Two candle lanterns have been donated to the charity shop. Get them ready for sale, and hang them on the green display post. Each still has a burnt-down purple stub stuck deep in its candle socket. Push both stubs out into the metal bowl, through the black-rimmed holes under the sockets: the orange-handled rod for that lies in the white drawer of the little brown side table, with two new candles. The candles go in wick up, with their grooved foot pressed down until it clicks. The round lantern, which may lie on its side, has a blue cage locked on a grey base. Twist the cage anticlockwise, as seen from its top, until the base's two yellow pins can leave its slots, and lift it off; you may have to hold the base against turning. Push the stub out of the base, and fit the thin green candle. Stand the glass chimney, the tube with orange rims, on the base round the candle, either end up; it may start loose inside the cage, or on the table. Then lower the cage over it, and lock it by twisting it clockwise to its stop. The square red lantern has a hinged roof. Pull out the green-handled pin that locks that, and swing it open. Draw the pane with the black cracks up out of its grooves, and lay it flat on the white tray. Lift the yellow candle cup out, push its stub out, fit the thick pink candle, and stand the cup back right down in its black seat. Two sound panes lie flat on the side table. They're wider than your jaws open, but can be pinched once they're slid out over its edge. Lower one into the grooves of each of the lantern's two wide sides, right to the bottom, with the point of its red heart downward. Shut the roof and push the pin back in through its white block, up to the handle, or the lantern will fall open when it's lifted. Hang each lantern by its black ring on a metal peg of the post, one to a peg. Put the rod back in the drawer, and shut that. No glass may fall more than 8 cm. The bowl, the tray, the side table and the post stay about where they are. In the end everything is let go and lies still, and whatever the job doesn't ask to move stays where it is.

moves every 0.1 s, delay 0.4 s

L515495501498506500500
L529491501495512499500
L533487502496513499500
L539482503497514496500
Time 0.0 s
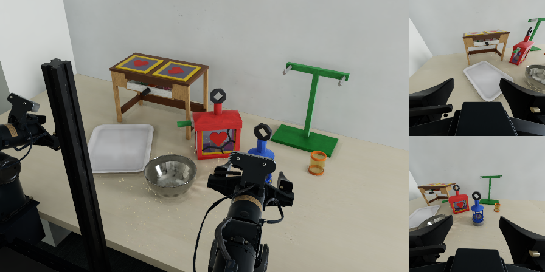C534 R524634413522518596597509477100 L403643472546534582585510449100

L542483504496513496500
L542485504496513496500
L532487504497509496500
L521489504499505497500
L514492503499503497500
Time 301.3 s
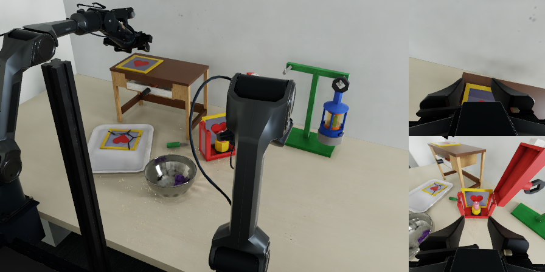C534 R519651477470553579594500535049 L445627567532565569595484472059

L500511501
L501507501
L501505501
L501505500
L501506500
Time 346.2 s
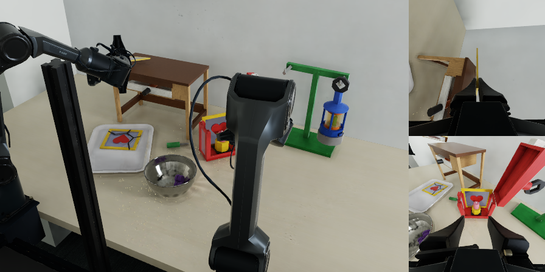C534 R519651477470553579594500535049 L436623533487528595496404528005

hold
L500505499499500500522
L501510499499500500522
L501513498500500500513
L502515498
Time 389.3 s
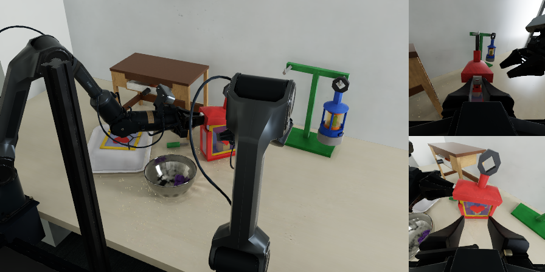C534 R519651477470553579594500535049 L497649492592515536536500407018

L496507502
L496504502
L496504502
L497504501
L497503501
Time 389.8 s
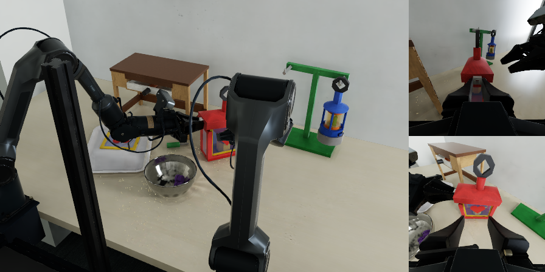C534 R519651477470553579594500535049 L497653492592516536536500407018

L497503501
L497502501
L498502501
hold
hold
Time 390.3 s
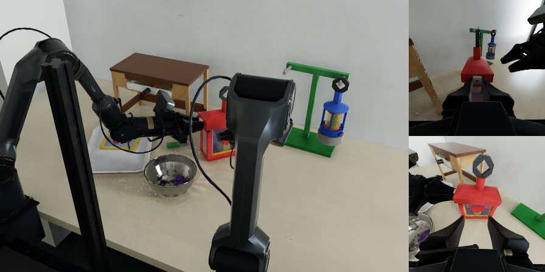C534 R519651477470553579594500535049 L497653492592515536536500407018

hold
L499503500
L499505500
L500507500
L500509500
L500508500
L500506500
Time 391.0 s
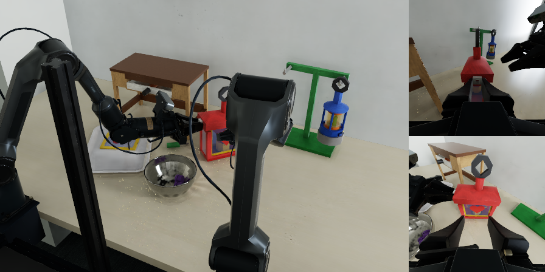C534 R519651477470553579594500535049 L496654492592515536536500407018

L500505500
L500504500
L500504500500500501512
L500503500500500501512
L500501500499500500507
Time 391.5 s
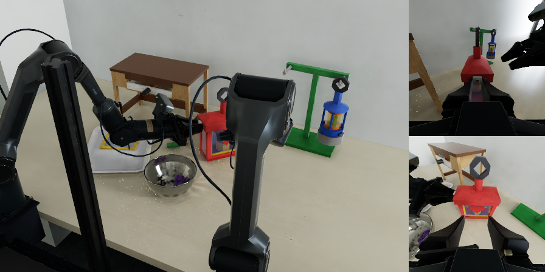C534 R519651477470553579594500535049 L496655492592514536537500407018

hold
L501498500
hold
L492495498498500503500
L483492495496501507500
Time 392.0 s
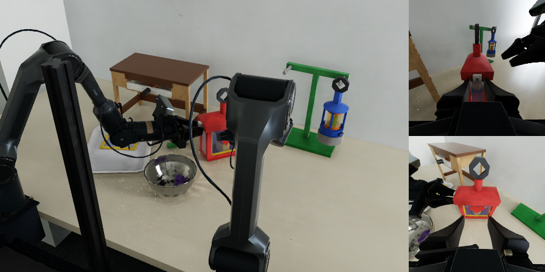C534 R519651477470553579594500535049 L496657492592516536536502407029

L479495499496502509507
L481500503497504508507
L478511509497506510500
L474519513497508512500
L473520514497508512500
L472521514497508513500
L473519514498508512500
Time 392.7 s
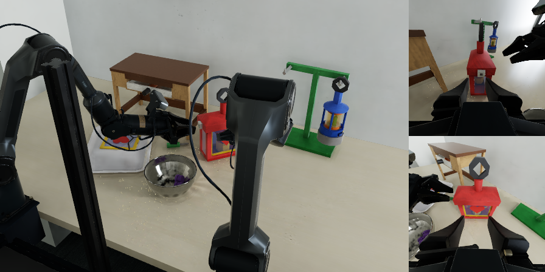C534 R519651477470553579594500535049 L489657493590526534535500407035

L476517514499508511500
L484511510500506508500
L487511507499505507500
L489512507499504506500
L490512506499504506500
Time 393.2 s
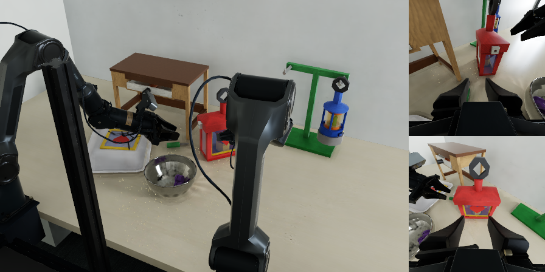C534 R519651477470553579594500535049 L477666499587543524526501404035

L490511506499503505500
L492509505499503504500
L494507505500503504500
L495506505500503503500
L495506505500502503500
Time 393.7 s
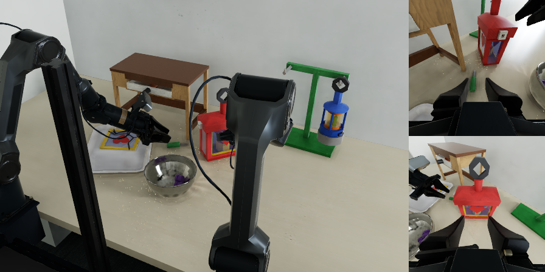C534 R519651477470553579594500535049 L471671501584552518521501402035

L494506505500502503500
L495505504500502503500
L498503503
L500501502
hold
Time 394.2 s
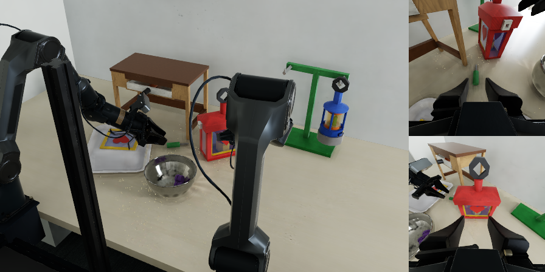C534 R519651477470553579594500535049 L468674503582556515518501402035

hold
hold
hold
hold
hold
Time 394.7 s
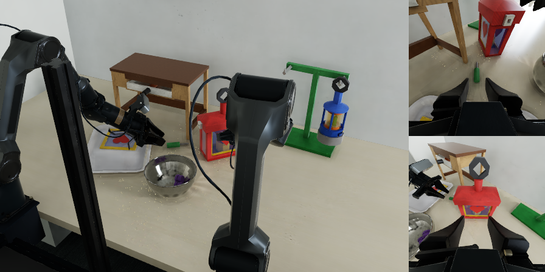C534 R519651477470553579594500535049 L467675503581558514517501401035

hold
L506505501
L512508501
L515510502
L512506500
L511504500
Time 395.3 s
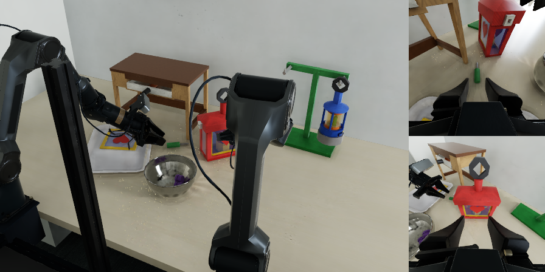C534 R519651477470553579594500535049 L467675504581558514516501401035

L510504500
L510504500
L510504500501501499500
L510504500
L510504500
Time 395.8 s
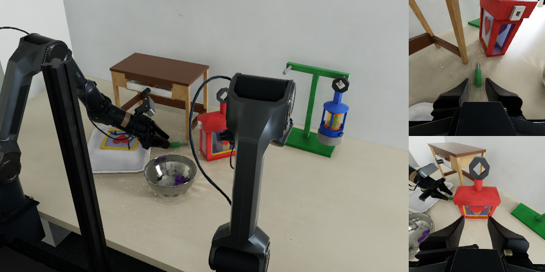C534 R519651477470553579594500535049 L471678505580558514517500401035

L509502500
L506500500
L504499499
L503499499
L503499499
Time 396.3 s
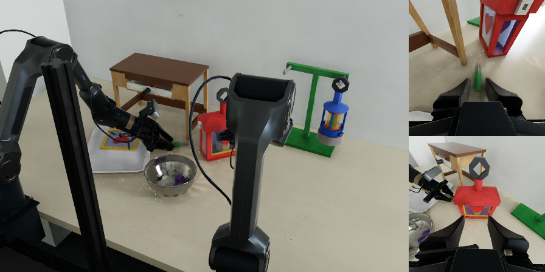C534 R519651477470553579594500535049 L474681505580558513516500401035

L503499499
L502499499
hold
hold
hold
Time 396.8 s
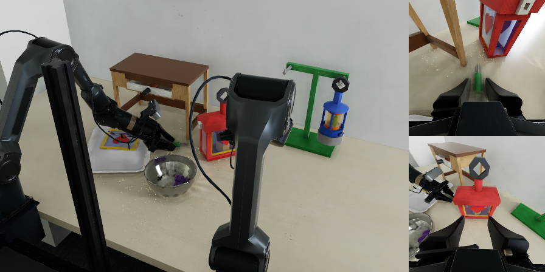C534 R519651477470553579594500535049 L475681505581558513516500401035

L500499500500500500464
L500500500500500500464
L500500500499500500478
L500500500500500500485
L500500500500500500485
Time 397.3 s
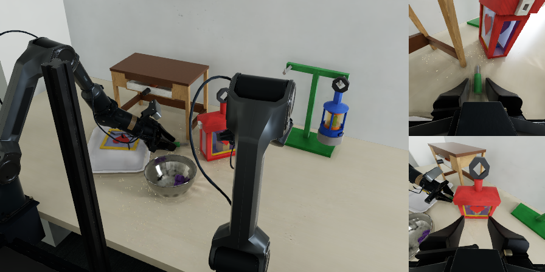C534 R519651477470553579594500535049 L475681505581557514516501401028

L500500500500501500485
L500487499500500500490
L500474498
L502464486500496500490
L504459473500492499490
L504458459499489500490
L503457454498487499490
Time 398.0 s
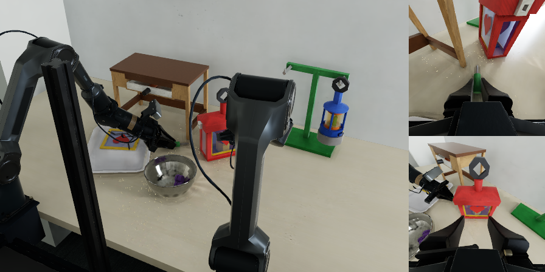C534 R519651477470553579594500535049 L475680505581558514516501401015

L501459459499488500490
L499463464499489500490
L498477478499492500490
L499488488499495500490
L502496496
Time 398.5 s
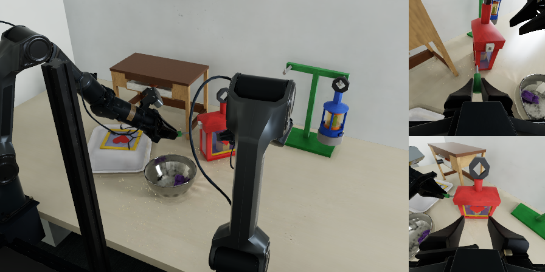C534 R519651477470553579594500535049 L478663493579557523527501404015

L503499501
L506498502
L509497503
L507499502
L504500501
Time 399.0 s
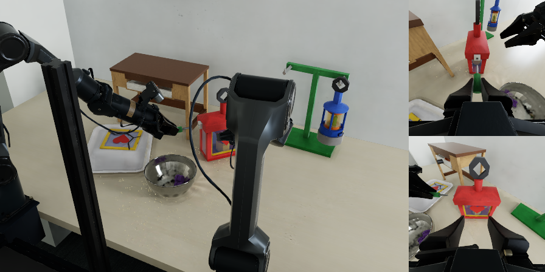C534 R519651477470553579594500535049 L479655485577558529535500406015

hold
hold
hold
L503500502
L506500502500499499490
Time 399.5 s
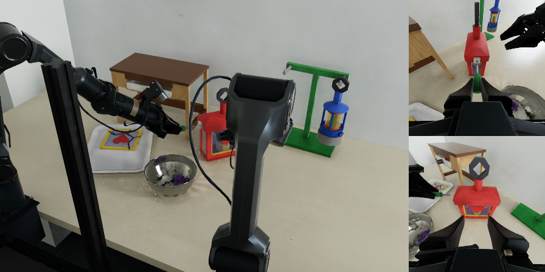C534 R519651477470553579594500535049 L481654486577557529535501406015

L508500503501499498490
L506500502
L503499501
L502497500
L502497499
L502497499
L502497499
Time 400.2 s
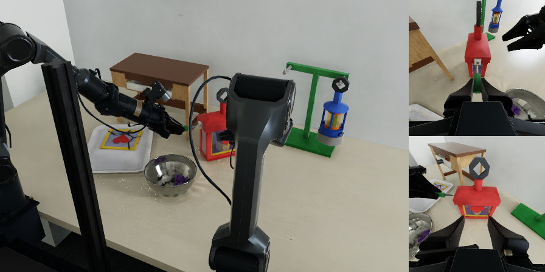C534 R519651477470553579594500535049 L482655487576557530537500407015

L502497499
L502497500
L501498500
hold
hold
hold
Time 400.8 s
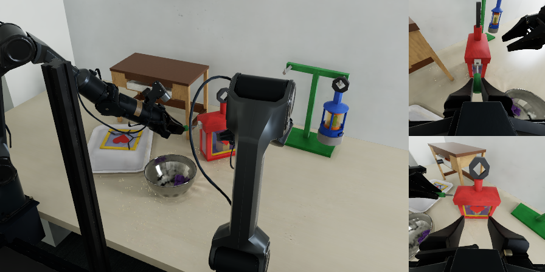C534 R519651477470553579594500535049 L483655487577556530536501407015

hold
L501500501
L503500501
L504500501
L504501501
L504503501
L504503501
L503503500
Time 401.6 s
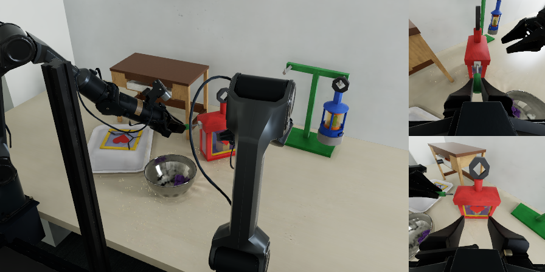C534 R519651477470553579594500535049 L484654487578555531536501407015

L502503500
L501503499
L501503499
L500503499
L500503499
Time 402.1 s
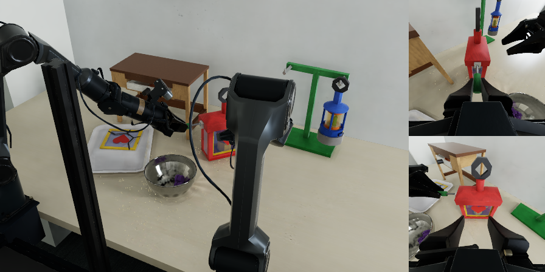C534 R519651477470553579594500535049 L485654488578555531536501407015

L500502500
L500502500
hold
hold
hold
hold
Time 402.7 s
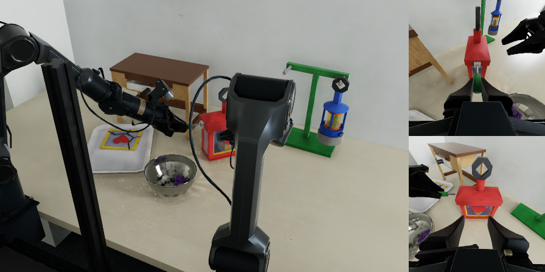C534 R519651477470553579594500535049 L485654488577555530536501407015

L496500500
L493499500
L491499500
L492499499
L494498500
L496497500
L497497500
L497497500
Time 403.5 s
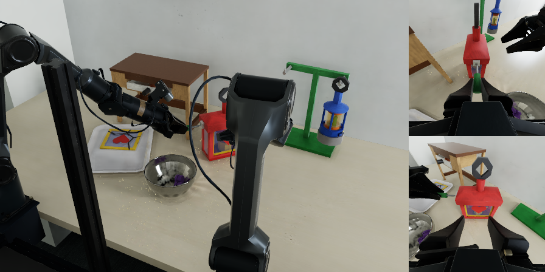C534 R519651477470553579594500535049 L485655487577556530535501406015

L497497500
L498497501
L499497500
L500498500
hold
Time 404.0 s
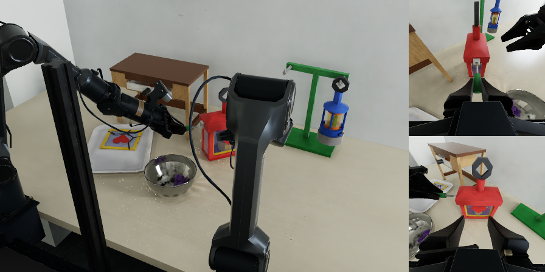C534 R519651477470553579594500535049 L484655487577557530535501406015

hold
hold
hold
L502501501
L505501501
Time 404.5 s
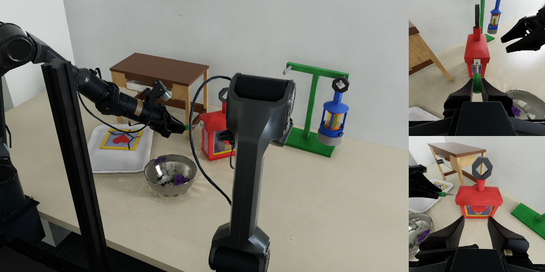C534 R519651477470553579594500535049 L483654487577556530535501406015

L504501501
L504501501
L503502502
L503502502
L503502501
L503501501
L503501501
L502501501
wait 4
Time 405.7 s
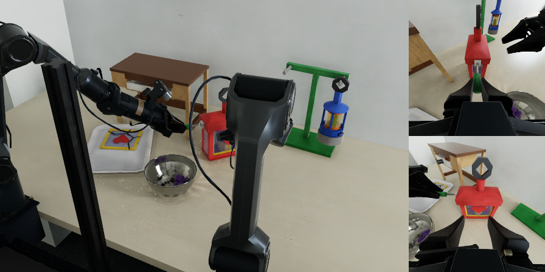C534 R519651477470553579594500535049 L484654488577556530536501407015

L500500499
L501500498
hold
hold
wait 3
L501500501
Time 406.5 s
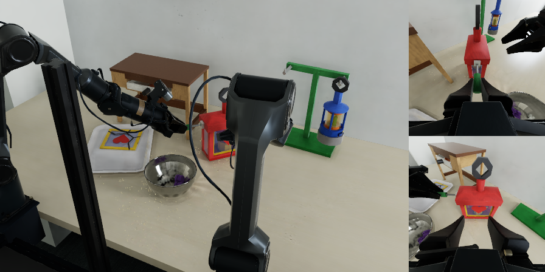C534 R519651477470553579594500535049 L485654487578556530536501407015

L502500502
L504500502
L504501501
L504501501
L504501501
L503501500
hold
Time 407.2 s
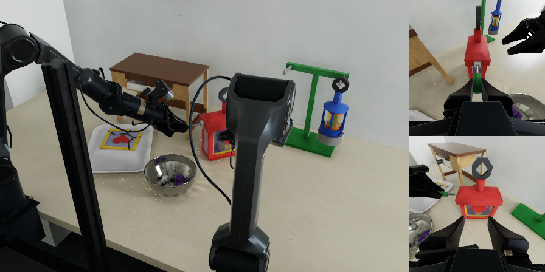C534 R519651477470553579594500535049 L485654488577556531536501407015

hold
hold
hold
L504500501
L508499503
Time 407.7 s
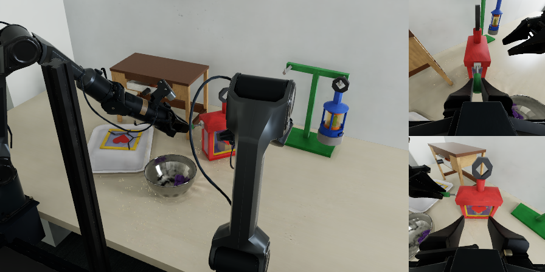C534 R519651477470553579594500535049 L486654488577556531536501407015

L507499503
L507499503
L507499503
L507499503
L507499503
L508499503
L508499503
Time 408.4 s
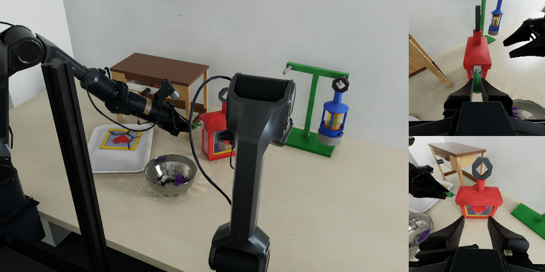C534 R519651477470553579594500535049 L489655489577556530536501407015

L505499502
L502499501
hold
hold
hold
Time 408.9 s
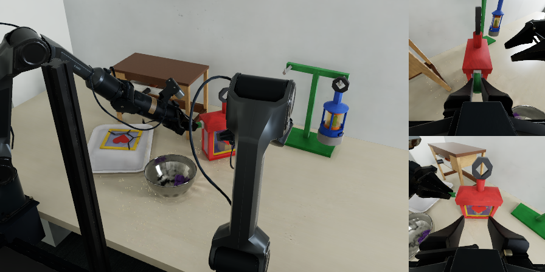C534 R519651477470553579594500535049 L492655491577556530536501407015

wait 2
L501499500500500500519
L501499500500500500519
L500499500500500500515
hold
L499502499
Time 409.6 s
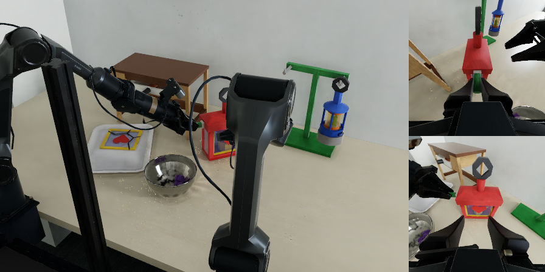C534 R519651477470553579594500535049 L492654491577556530536501407016

L499502499
L499502499
R498490512503500501500 L487502496
R495481524505500502500 L476502493
R495478527505500502500 L473500493500499501500
R495478528505500503500 L470491494501499498500
R496480528504501503500 L465485495501498496500
